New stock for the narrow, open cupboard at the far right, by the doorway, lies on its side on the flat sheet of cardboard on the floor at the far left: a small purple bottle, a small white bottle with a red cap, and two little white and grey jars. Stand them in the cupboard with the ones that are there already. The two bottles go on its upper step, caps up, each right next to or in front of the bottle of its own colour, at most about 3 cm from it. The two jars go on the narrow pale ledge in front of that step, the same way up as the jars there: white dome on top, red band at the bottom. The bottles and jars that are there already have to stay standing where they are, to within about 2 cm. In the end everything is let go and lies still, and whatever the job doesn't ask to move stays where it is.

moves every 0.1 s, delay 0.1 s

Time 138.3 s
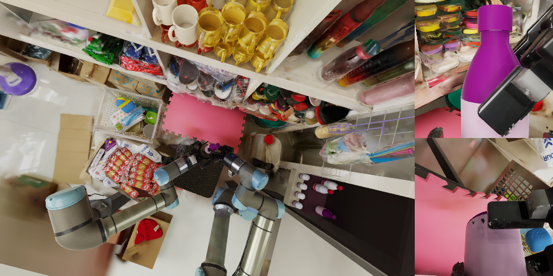C586 R514734255441567545420458457047 L515741254580541543547501412076

R544510515495516494490
R569515520493525492490
R592517519491534490490
R611517513489541489490
R627515501489548488490
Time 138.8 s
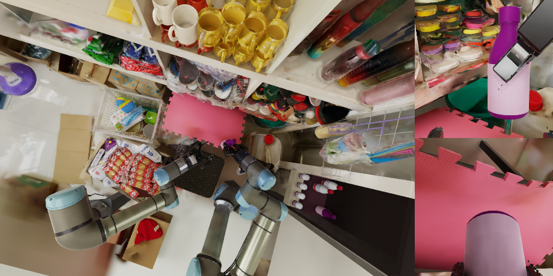C586 R541740261467578553407465492047 L515741254580541543547501412076

R638510485489553487490
R642505466490556487490
R639498447491559487490
R630491430494559487490
R614486416495558487490
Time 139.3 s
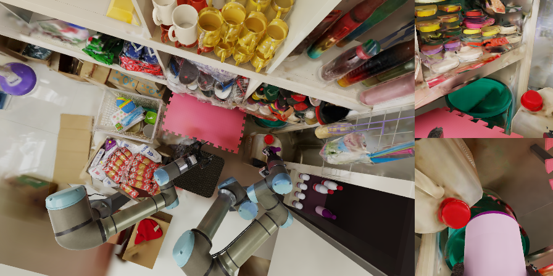C586 R604743248529587541432488573047 L515741254580541543547501412076

R596482406496556487490
R575479405496552488490
R555478411497545488490
R538480424498537489490
R524484441499527491490
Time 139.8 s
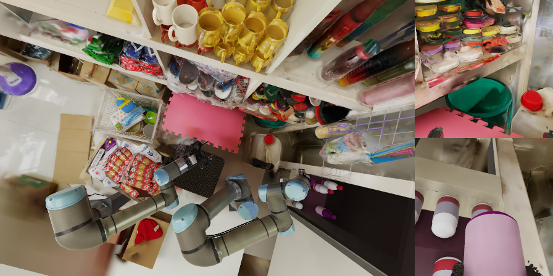C586 R642734207562578495507500600047 L515741254580541543547501412076

R512491463499517495490
R504496484500507498490
R501499497
hold
hold
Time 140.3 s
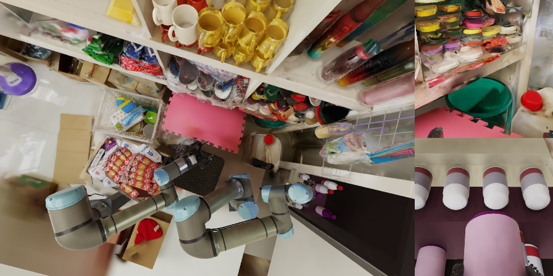C586 R646731194564574482527500596047 L515741254580541543547501412076

hold
R504503496500502500490
R507506492
R509509489500504500490
R509509489500504500490
R509509489500504500490
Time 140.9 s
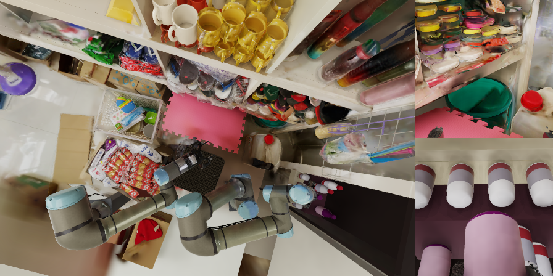C586 R649733191564574480530500595047 L515741254580541543547501412076

R509508489500504500490
R509508490500503500490
R509509489500504500490
R509509488500504500490
R508509490500504500490
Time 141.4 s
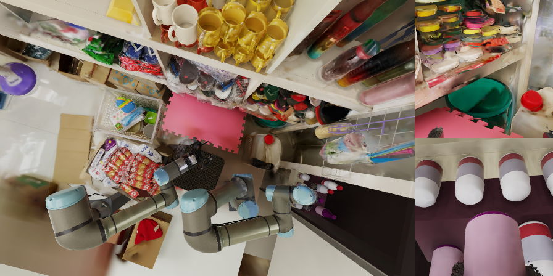C586 R653736186563574476536500593047 L515741254580541543547501412076

R508509490500503500490
R509509489500503501490
R509509488500504501490
R509508489500504500490
R509508490500504499490
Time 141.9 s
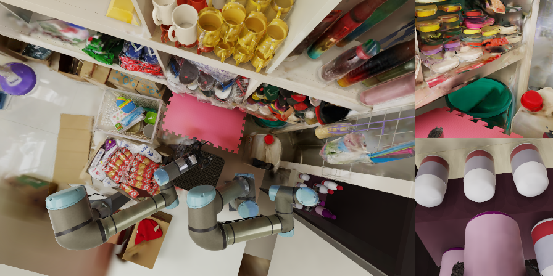C586 R657740181561574472541500591047 L515741254580541543547501412076

R509509490501503500490
R510508490501503501490
R510507489500503500490
R512506490
R512505491
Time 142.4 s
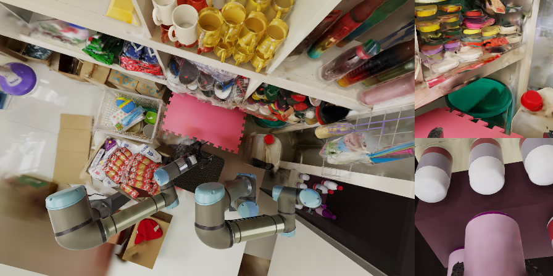C586 R661743177560574470546499589047 L515741254580541543547501412076

R513504492500501501490
R513502492
R514502492
R514503493
R511508495
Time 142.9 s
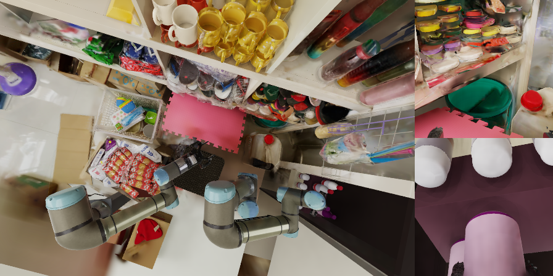C586 R667745173559574469547500588047 L515741254580541543547501412076

R509511496
R504513498
R502512499
R499508500
R500504500
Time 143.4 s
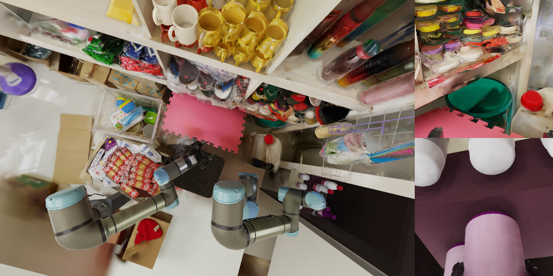C586 R670749171559574469547500588047 L515741254580541543547501412076

R499501500500500500514
R500501500500500500511
R496497502500500500511
R493492504500500500507
R490488505
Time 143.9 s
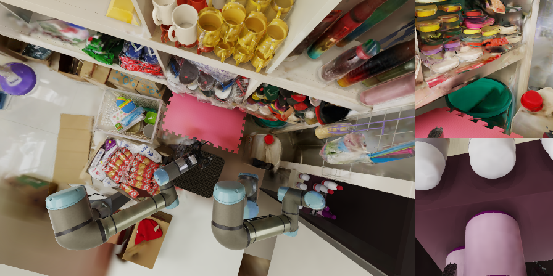C586 R669749172559574469547500588058 L515741254580541543547501412076

R492489504
R491489504
R491489505
R490487506
R491488505
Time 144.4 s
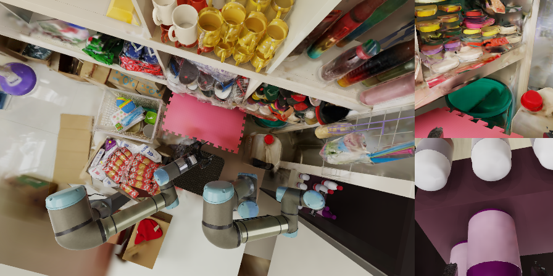C586 R665744174559574469547500588057 L515741254580541543547501412076

R490488506
R490489507500499500500
R490491510500498500500
R490493510500497500500
R491495512500496500500
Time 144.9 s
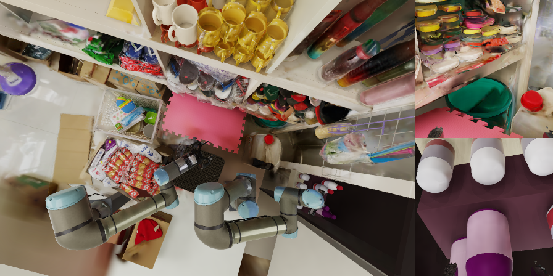C586 R661739177559574470546500589057 L515741254580541543547501412076

R491496513500495500500
R491498515500495500500
R491499514500495500500
R491500514500495500500
R491500514500494500500
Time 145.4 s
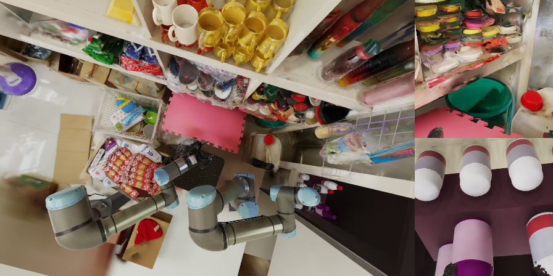C586 R657738183562574474539500592057 L515741254580541543547501412076

R491500515500494500517
R492500514500495500517
R494500509500497500516
R494499507500498500500
R493499507500497500500
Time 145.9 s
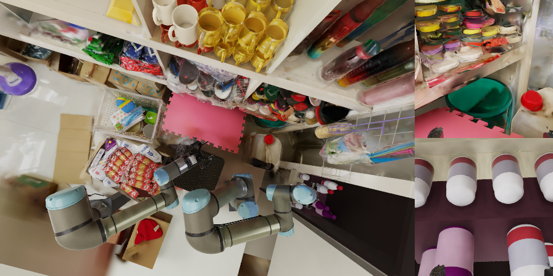C586 R654737189564574479532500595074 L515741254580541543547501412076

R493498508500497501500
R492496508499497500500
R491493509
R489490507500498500500
R489489505
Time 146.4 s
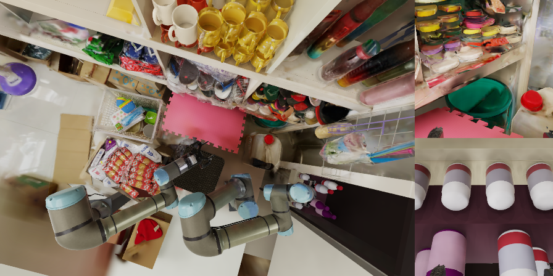C586 R650735192564574481529500596074 L515741254580541543547501412076

R489488504
R490488504
R494492502
R497497501
hold
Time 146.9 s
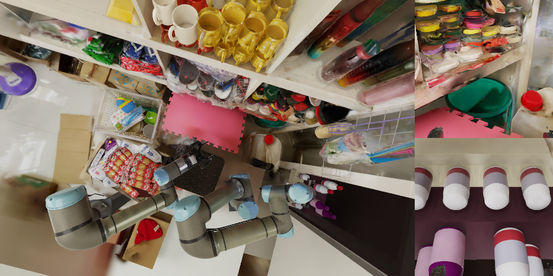C586 R646731194564575482528500596074 L515741254580541543547501412076

hold
hold
hold
hold
hold
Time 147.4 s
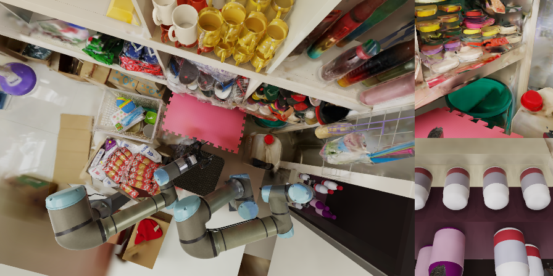C586 R646731194564574482528500596074 L515741254580541543547501412076

hold
hold
hold
hold
hold
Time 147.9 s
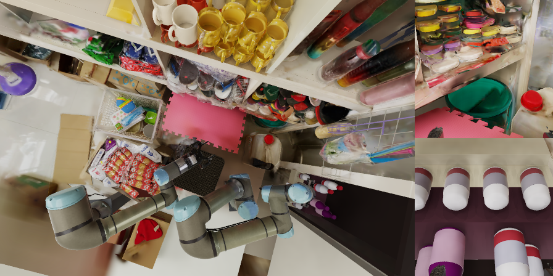C586 R646731194564574482528500596074 L515741254580541543547501412076

hold
hold
hold
hold
hold
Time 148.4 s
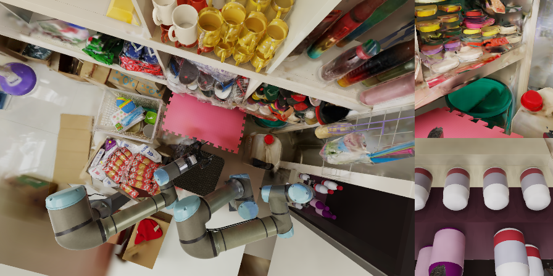C586 R646731194564574482528500596074 L515741254580541543547501412076

done
